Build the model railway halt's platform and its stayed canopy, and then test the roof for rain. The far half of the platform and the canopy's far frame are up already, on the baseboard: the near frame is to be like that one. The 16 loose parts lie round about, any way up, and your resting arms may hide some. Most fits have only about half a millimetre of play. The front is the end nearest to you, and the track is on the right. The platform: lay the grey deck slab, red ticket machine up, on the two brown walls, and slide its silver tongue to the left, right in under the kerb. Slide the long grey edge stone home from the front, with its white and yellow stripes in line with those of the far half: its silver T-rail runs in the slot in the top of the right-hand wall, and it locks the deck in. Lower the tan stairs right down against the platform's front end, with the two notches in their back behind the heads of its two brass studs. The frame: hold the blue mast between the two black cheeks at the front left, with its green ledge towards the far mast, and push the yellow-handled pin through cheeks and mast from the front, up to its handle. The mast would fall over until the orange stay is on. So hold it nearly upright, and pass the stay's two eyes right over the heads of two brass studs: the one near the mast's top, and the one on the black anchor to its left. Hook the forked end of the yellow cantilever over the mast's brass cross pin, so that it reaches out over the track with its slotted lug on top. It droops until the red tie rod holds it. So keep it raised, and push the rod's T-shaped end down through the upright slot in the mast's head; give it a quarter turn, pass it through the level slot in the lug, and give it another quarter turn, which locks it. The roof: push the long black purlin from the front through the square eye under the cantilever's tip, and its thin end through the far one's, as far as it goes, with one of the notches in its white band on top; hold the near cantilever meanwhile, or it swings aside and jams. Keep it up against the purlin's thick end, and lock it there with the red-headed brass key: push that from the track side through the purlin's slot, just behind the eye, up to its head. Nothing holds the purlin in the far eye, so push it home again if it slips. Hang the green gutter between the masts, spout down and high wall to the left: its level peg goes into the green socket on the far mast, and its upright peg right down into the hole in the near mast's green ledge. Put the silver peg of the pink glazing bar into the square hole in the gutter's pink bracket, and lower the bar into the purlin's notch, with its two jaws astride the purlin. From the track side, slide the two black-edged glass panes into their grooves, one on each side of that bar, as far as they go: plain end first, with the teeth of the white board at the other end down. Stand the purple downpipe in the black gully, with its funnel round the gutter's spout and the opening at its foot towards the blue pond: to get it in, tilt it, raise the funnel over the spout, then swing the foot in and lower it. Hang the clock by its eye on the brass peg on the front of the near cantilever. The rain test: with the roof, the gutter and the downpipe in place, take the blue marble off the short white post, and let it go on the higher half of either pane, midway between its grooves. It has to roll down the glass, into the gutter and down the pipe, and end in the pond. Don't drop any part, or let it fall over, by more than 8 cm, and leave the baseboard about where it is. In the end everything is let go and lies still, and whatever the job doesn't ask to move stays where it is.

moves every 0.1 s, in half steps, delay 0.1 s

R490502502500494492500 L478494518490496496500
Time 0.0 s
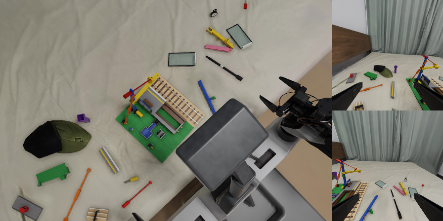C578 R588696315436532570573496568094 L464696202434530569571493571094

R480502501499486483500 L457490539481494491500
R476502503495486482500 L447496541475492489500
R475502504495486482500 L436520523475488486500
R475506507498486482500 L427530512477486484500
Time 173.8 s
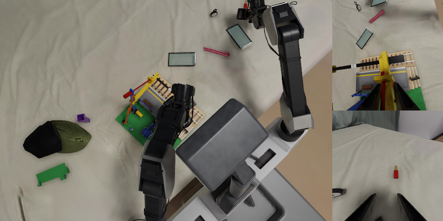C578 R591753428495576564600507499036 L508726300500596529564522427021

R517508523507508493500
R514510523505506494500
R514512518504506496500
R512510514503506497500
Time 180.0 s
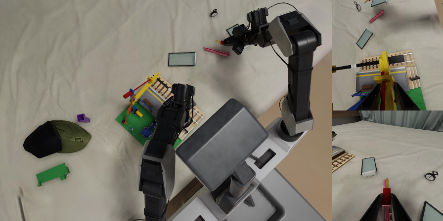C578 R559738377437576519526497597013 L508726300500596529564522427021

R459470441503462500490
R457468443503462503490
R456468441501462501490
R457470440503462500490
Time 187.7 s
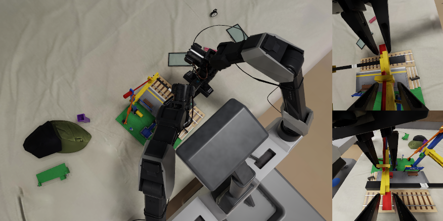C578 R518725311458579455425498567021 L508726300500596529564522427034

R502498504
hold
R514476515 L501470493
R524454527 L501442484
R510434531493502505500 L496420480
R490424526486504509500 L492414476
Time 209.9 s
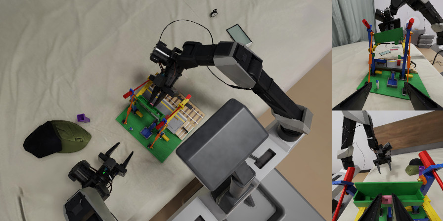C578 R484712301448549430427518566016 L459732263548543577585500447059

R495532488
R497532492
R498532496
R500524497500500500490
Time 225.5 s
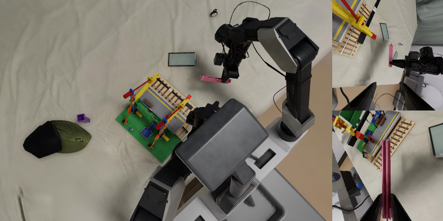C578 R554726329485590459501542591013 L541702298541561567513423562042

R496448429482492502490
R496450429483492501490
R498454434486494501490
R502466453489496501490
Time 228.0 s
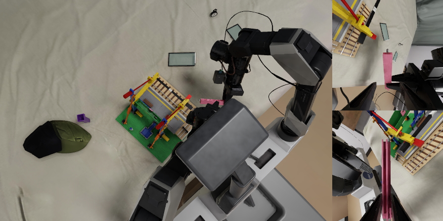C578 R551708303487578439491561579013 L541702298541561567513423562042

hold
L508510512
L512520522501502499500
L515528522
L511530518
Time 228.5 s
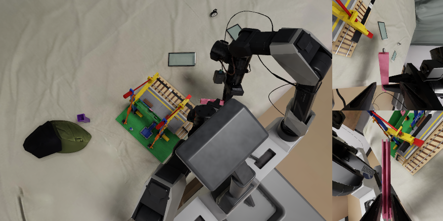C578 R551708303487578439491561579013 L543702300542560568512422561042

L511520515
L508514512
L506512508
L506512508
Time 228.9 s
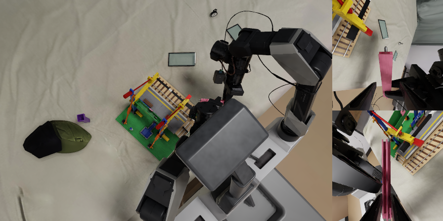C578 R551708303487578439491561579013 L544706303542560568513422562042

L508512510
L506512511
L506510508
L503508505500500500460
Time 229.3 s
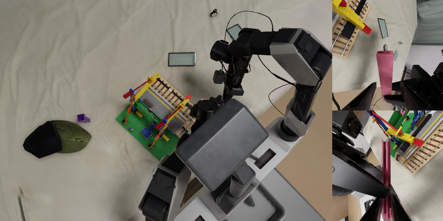C578 R551708303487578439491561579013 L546707305542560568513422561042

L501506501500500500460
L500504500500500500473
L500500500501500501484
L500498500501500501484
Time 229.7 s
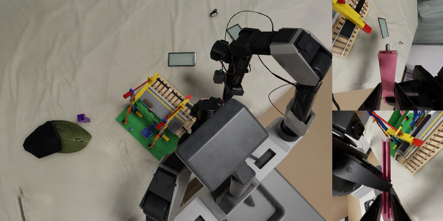C578 R551708303487578439491560579013 L546708305542561568513422562018

L500498503501500501484
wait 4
R499500499500498500514
R499500499499498499514
R501500499499498499511
hold
hold
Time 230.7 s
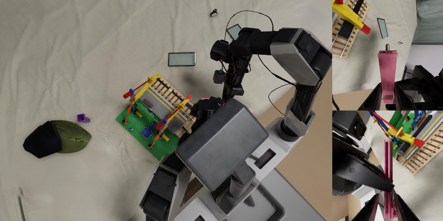C578 R551708303487578438491561579025 L546708305542560568514422561018

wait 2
R504480520 L481506510488490489490
R506458538 L462512522479482481490
R493464547503502511500 L446512533478480480490
R485480543504502520500 L438514533476478481490
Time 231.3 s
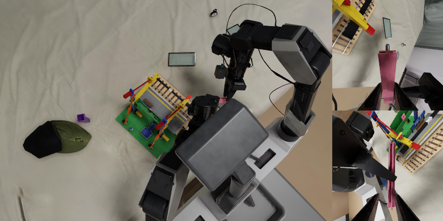C578 R551703307487578438488560579026 L542709307543563565502427569018

R474502535504500528500 L441510527478478480490
R466516529506498532500 L442506526478478480490
R460522526508498536500 L442506523478478480490
R460520526508498536500 L440504522478478480490
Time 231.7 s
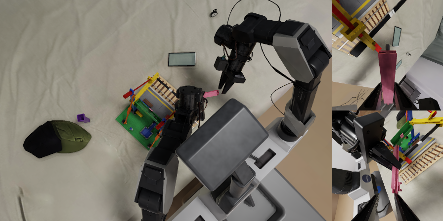C578 R545703313470574440473554580026 L530710313542567561478443579018

R460518526508496536500 L441506517478478480490
R460518526508496536500 L440506516478478480490
R460520526508498536500 L440508513478478480490
R460522526508498536500 L438510512478476480490
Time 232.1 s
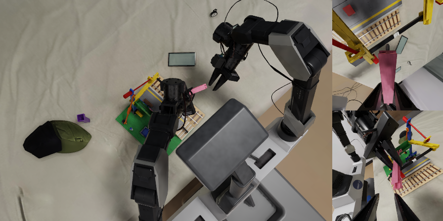C578 R537706317453567442458541581026 L519710315544570556458461582018

R463524526508496536500 L439516507478476480490
R463528526506496535500 L441520506478476480490
R463534526506498535500 L441526503476476481490
R462540525506498535500 L439530502479476481490
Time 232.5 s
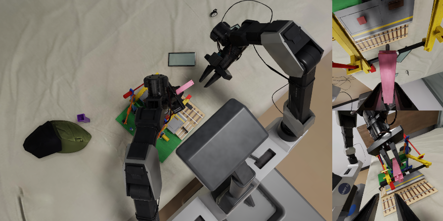C578 R529710322439555443446524581026 L509713316545573552440481578018

R466544523506496532500 L442536499481478483490
R470546521506496529500 L449538497482480484490
R477540517504498522500 L460532496485484487490
R484534512504500517500 L477524496491492495490
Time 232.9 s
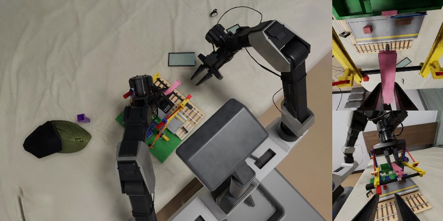C578 R523716325431544443441511580026 L500718316546573550429496570018

R485528511504500514500 L487518496
R489524509503498511500 L494516495
R490520508502498510500 L494512495
R490516508502500510500 L494510495499500499490
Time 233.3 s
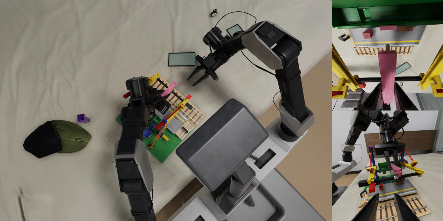C578 R521722326428538442439505579026 L498723315545575549427500568018

R492514509503500508500 L494504497
R493514507502500507500 L494506497
R492514509503500508500 L494506497
R493512507502500507500 L496506496
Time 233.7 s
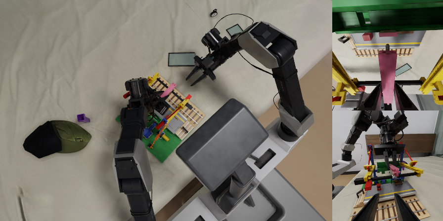C578 R519724327426535442439500579026 L497724315546575549427500568018

R496506504 L497502497
R499502504
R499500504 L497496500
R499500504
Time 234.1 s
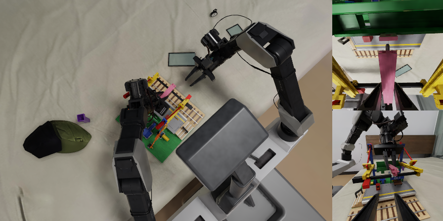C578 R519725327426534442438501579026 L497725315546574549427500568018

R499500504
hold
hold
hold
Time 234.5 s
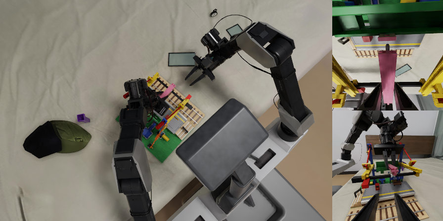C578 R519725328426534442439500579026 L497724315546574549427500568018

hold
L498502496
L497502495
L495500493
L493500493
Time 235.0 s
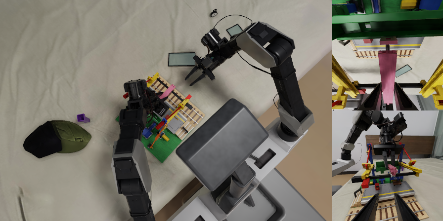C578 R519725328426534442439499579026 L496725314546574548427500569018

L493500493
L491502492
L494502495
hold
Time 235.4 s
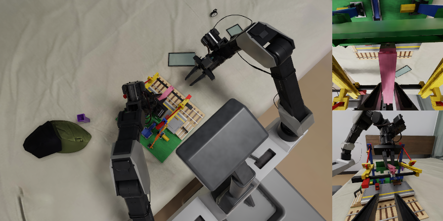C578 R519725328426534442439499579026 L495725312546574549427500569018

hold
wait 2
L501504501499500501490
L501506501496500504490
L501508501493500507490
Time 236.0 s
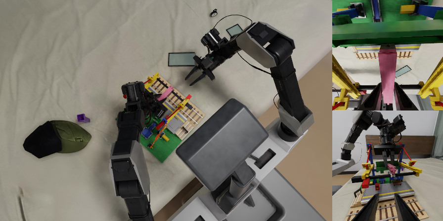C578 R519725328426534442439499579026 L494725312545575548427500568018

L504508501493500507490
L507510501492502506490
L506512503490502508490
L506512503493500507490
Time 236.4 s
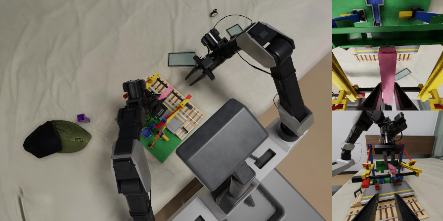C578 R519725328426534442439499579026 L494725312542579544427500568018

L506512503
L504510501
L504506498
L503504500
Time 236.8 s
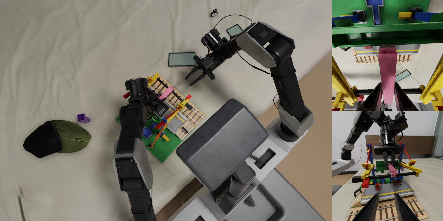C578 R519725328426534442439499579026 L495726313541580544427500568018

L503504500
L503504500
hold
hold
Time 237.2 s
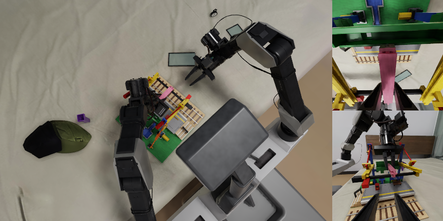C578 R519725328426534442439499579026 L495726313540581543427499568018

L501502499500500500514
L501502499500500500512
L501500499499500499509
hold
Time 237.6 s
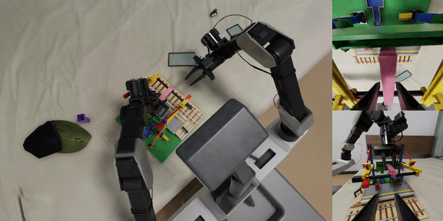C578 R519725328426534442439499579026 L495727313540581543427500568028

hold
hold
R504508520505508488500 L488476486
R511518539509516475500 L475450474
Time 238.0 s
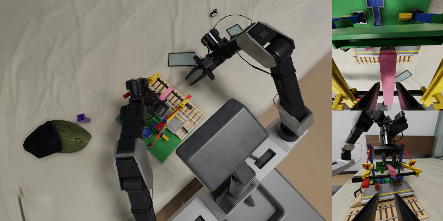C578 R519726329426537444440501580026 L495727312540581542427501568028

R509510529508512483500 L478454483
R509506529506512484500 L468454479510506504500
R512516535507516477500 L464456462512514505500
R511510526505512483500 L466466466504508504500
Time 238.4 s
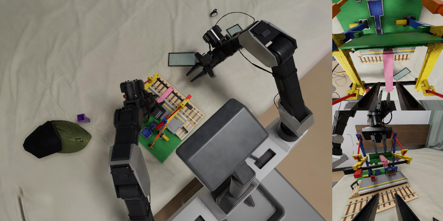C578 R521730335427549453448504585026 L492720307541581542430498572028

R513510528505512480509 L461462465512514508500
R515518537507516471509 L461466457519524512500
R515522546508520470515 L457472446518524513500
R518524546507520471511 L456468450521524513500
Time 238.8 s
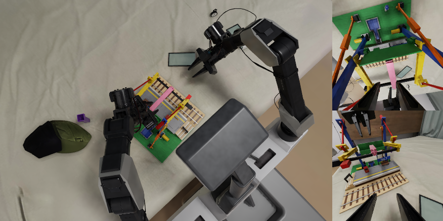C578 R524735343432565465460507591039 L485714298543580543444485582028

R519524544507518468516 L462470452521526513500
R519524544507520468511 L464476454519526515500
R516524542508520470516 L468482458519524515500
R519526539507518468511 L470486459521524513500
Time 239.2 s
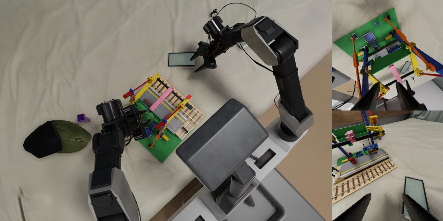C578 R527739353444580480475507597059 L480711289544578545465469588028

R516526539505518470513 L474488460521524513500
R516528539505518470508 L472490462519522515500
R518530540507518468506 L478494464519524515500
R516528539507518468500 L480496466522524514500
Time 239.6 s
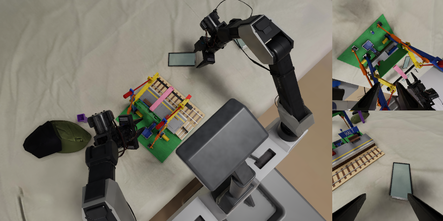C578 R530743362457590491489505599072 L476710283546576547484455588028

R516528536505518470500 L483500468522524514500
R516528536505518470500 L483502468521522516500
R510520519502510480500 L486504471521522516500
R503510500498502493500 L487506472521524516500
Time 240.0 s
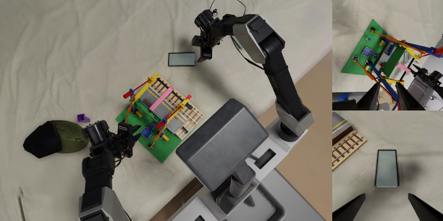C578 R533748371476597502503499600074 L474710276547573550509440580028

R502504491 L489508474521522516500
R502500491 L489510474521522516500
R500498494 L492512474521522516500
R501498496 L492512476521520516500
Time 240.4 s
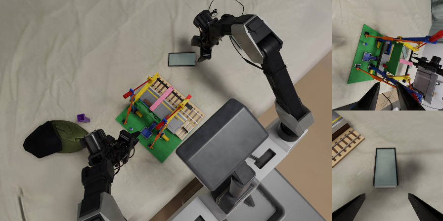C578 R533749371476597501503500600074 L473713272548571552530431566028

R503500494 L494514476521522516500
L496516478521522519500
L495518479521520519500
L497516479521520516500
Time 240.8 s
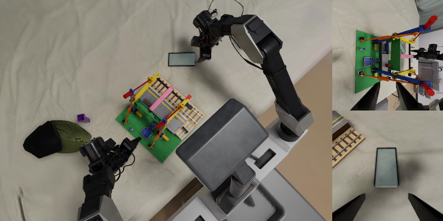C578 R533749370477597500503500600074 L473716268548569555549427548028

L497518479522520517500
L497518479521520519500
L499520480521520519500
L498520482521520519500
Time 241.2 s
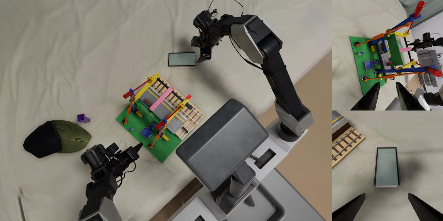C578 R534749370477597500503501600074 L473719264548566557564429529029

L499522480521520519500
L499522480521520519500
L499522480521518519500
L499524480521518519500
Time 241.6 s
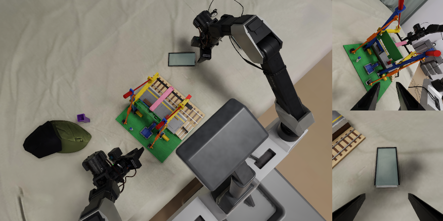C578 R534749370477597500503501600074 L474723261548563561578437504029

L500522479521518519500
L500522479519518520500
L497522479519518520500
L497520479521516519500
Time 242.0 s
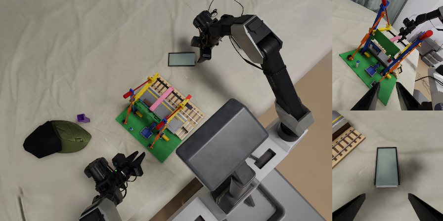C578 R534749370477597500503501600074 L474727257548560564586451482029

L496520478519516520500
L497520476521516522500
L495518479521516522500
L496520475519516520500
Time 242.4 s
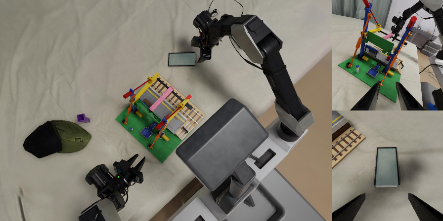C578 R534749370477597500503501600074 L474730253547557567588470464029

L493516478518514519500
L493514478515510516500
L493510483514508515500
L495508485511508512500
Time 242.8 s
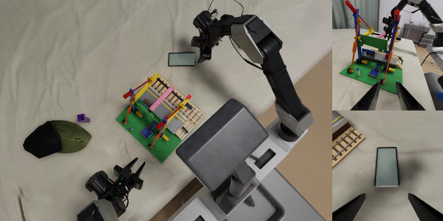C578 R534749370477597500503501600074 L474733250546555570587487453029

L494508486511508512500
L492506485511506512500
L494506486509506511500
L495504490503502505500
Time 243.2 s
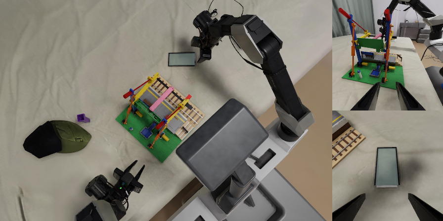C578 R534749370477597500503501600074 L473734247546553571584499446029

L496502496
L496500499
hold
L496500499
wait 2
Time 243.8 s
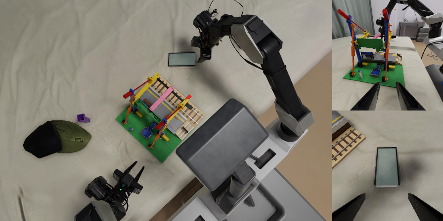C578 R534749370477597500503501600074 L473734247545553571585499447029

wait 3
R497516500
R494530500
R492536500
R493528502
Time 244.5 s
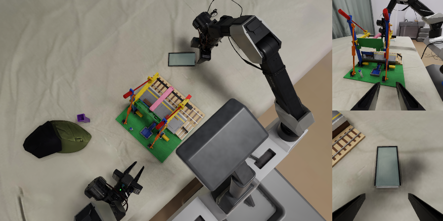C578 R533752369478597499503501600074 L473734247545554571585499447029

R492520503
R490518505
R490518505
R493516505
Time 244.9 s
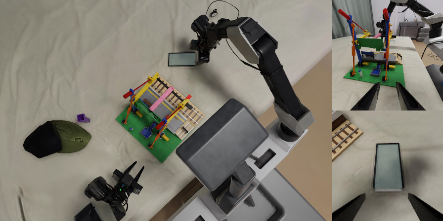C578 R533755369478598499503502600074 L473734247545554571585499447029

R493514505
R492514506
R492516506
R492514506
